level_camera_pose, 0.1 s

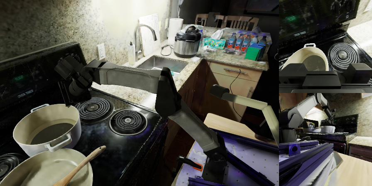R -277 426 556, -55 64 53, 76 13 63, 50. Camera 629, 0 55 83, 100 0 0
R431607389445564553576513563050

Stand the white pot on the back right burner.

R430609390445564553576514563050
